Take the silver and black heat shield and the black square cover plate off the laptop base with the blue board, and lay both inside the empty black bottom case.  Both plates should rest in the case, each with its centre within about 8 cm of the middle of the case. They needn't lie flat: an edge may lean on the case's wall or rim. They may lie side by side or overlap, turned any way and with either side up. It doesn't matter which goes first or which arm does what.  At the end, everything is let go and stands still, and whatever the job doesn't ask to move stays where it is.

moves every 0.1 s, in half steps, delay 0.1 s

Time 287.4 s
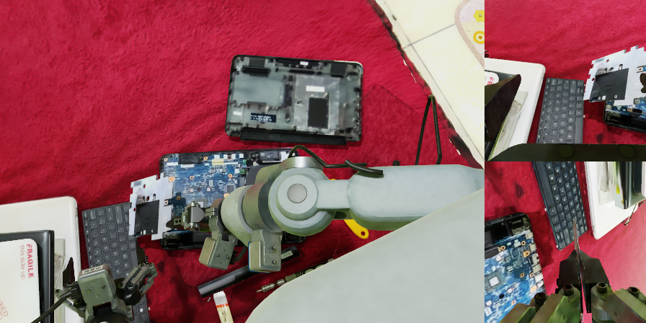C574 R470765294430572499428430501003e611687294 L448743284477557579596500528102e486667143

hold
hold
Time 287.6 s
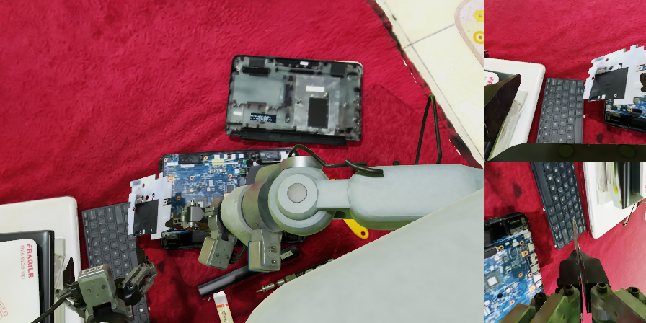C574 R470765294430572499428430501003e611687294 L448743284477557579596500528102e486667143

hold
R514498518
R528498535502502501497
R540502555503506499497
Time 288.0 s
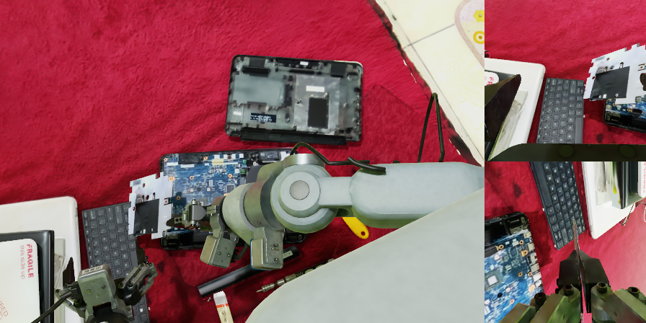C574 R472764298430571500429430501003e613685295 L448743284477557579596500528102e486667143

R545500555
R544500552500504500497
